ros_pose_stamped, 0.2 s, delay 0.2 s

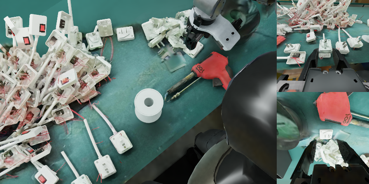R 284 -190 56, 0 -1 -100, -20 98 -1, 55. L 153 246 44, 92 -9 -39, -9 -100 2, 34. Camera 63 165 770, 27 -20 -94, -62 -78 -1
right_pose: {position: {x: 0.2837, y: -0.1898, z: 0.0557}, orientation: {x: -0.099, y: 0.995, z: -0.005, w: 0.001}}
right_gripper: {position: 0.0545}
left_pose: {position: {x: 0.1525, y: 0.2465, z: 0.0442}, orientation: {x: 0.832, y: -0.032, z: 0.553, w: 0.034}}
left_gripper: {position: 0.0343}

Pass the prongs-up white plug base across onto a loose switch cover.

right_pose: {position: {x: 0.2831, y: -0.1897, z: 0.0447}, orientation: {x: -0.099, y: 0.995, z: -0.009, w: 0.002}}
left_pose: {position: {x: 0.1523, y: 0.2465, z: 0.0381}, orientation: {x: 0.832, y: -0.031, z: 0.553, w: 0.030}}
left_gripper: {position: 0.0242}
